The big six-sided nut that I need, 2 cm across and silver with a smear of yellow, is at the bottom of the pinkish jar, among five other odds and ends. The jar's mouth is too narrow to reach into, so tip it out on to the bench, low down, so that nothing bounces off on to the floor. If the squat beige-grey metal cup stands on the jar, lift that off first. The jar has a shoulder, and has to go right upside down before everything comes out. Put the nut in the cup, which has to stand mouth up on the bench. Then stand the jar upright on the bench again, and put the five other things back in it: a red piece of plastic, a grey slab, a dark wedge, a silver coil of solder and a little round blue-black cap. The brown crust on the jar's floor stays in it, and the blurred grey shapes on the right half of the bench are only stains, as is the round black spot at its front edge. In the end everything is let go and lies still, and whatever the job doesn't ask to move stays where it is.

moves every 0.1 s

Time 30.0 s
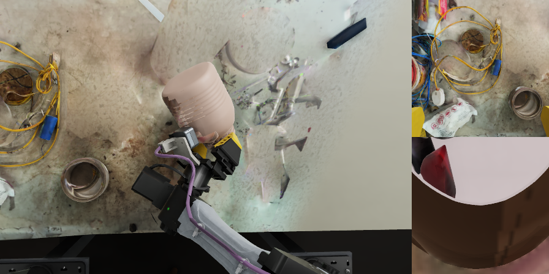C586 R522704255549537579560420500078 L412643245502588548600499498093

R499493501
R499495500
R500498500
hold
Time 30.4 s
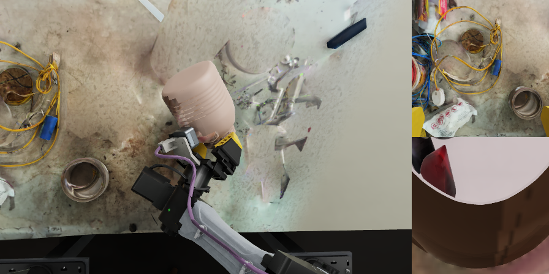C586 R522702255549537579561421499078 L412643245502588548600499498093

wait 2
R499502500501501503490
R499504500503503506490
R499505500504504509490
R499507500506505512490
R499509500506506513490
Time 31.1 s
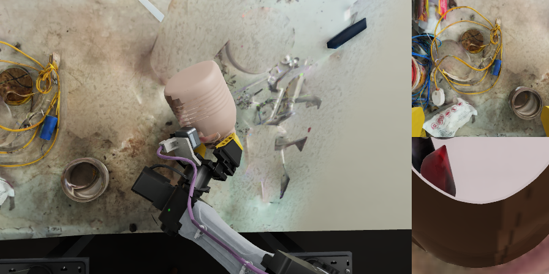C586 R522702255549537579564424496078 L412643245502588548600499498093

R500511500506506514490
R500512501506507514490
R499514501506507514490
R499515502505507514490
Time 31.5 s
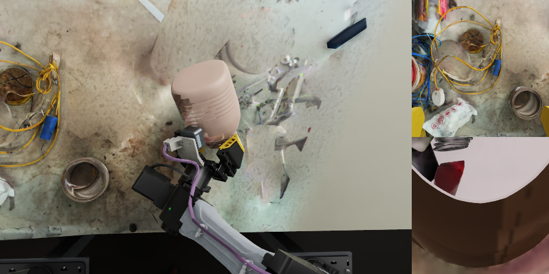C586 R523702255549537579572432487078 L412643245502588548600499498093

R498516503505507514490
R497518504505507514490
R496519504504507514490
R495521506504507513490
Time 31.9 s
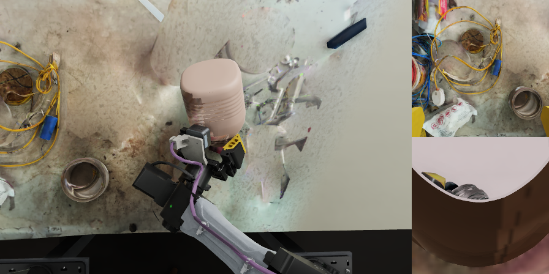C586 R523702256550537579580444476078 L412643245502588548600499498093

R494523508503508512490
R495526510503508511490
R496527510502508510490
R498527509501508509490
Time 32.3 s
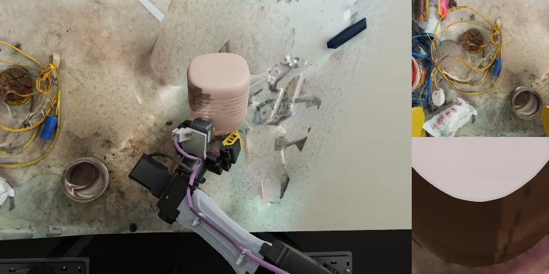C586 R521703260551537578584458465078 L412643245502588548600499498093

R498527509501508509490
R498527509501507508490
R499528508501507506490
R500529508500507506490
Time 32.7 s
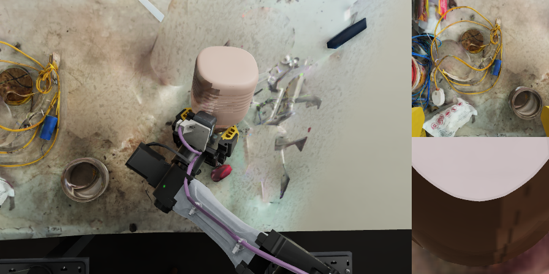C586 R520703265553537577585472455078 L412643245502588548600499498093

R499528509501507505490
R501526509501507504490
R501526509500507504490
R502526509500507502490
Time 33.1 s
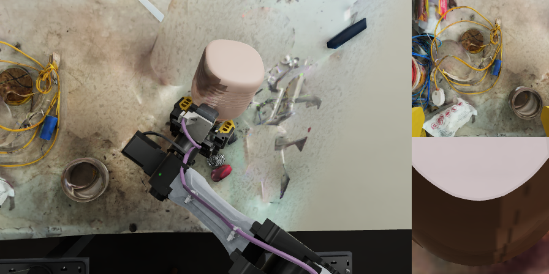C586 R519704269554537576584484448078 L412643245502588548600499498093

R503526510501507501490
R503526510501507500490
R504526509502507499490
R504524509502506497490
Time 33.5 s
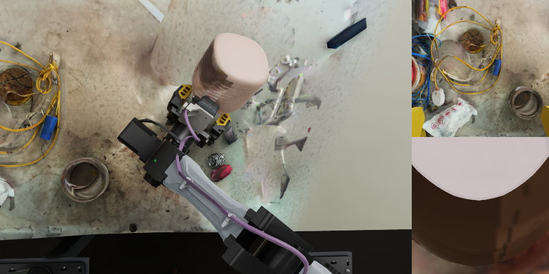C586 R517705275557535574580499439078 L412643245502588548600499498093

R504523510503506496490
R505521509504505493490
R505519509504504491490
R506516507504503489490
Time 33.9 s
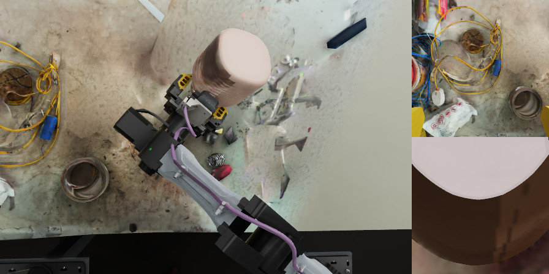C586 R516705280560528575576510435078 L412643245502588548600499498093

R505512507504503487490
R505508506504503486490
R505505505504502485490
R506504502502502488490
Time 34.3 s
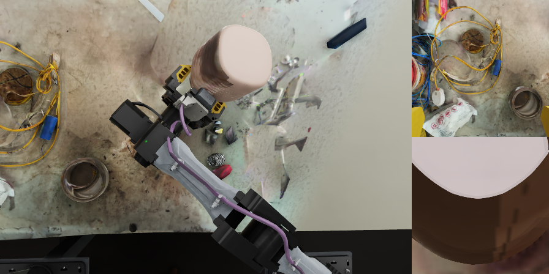C586 R516701284563518575573517434078 L412643245502588548600499498093

R506504501501502492490
R504503502501502496490
R505504501501502497490
R504504501500502498490
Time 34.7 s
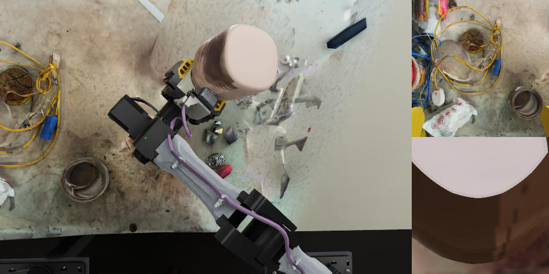C586 R516695286565513575570528435078 L412643245502588548600499498093

R504501501501502498490
R507500499490501488490
R511502495479499476490
R516501491466497463490
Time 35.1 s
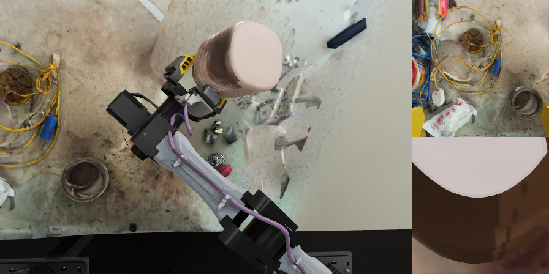C586 R517691287566512574569528434078 L412643245502588548600499498093

R518498489457495455490
R521492487452494450490
R522485487450494449490
R523482488449494450490
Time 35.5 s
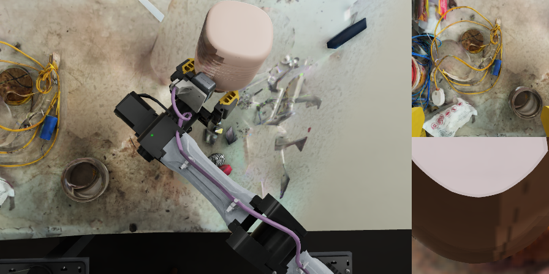C586 R522686285567513573573476436078 L412643245502588548600499498093

R525483488448494450490
R529487486447494451490
R531488485446494452490
R532488486447494454490
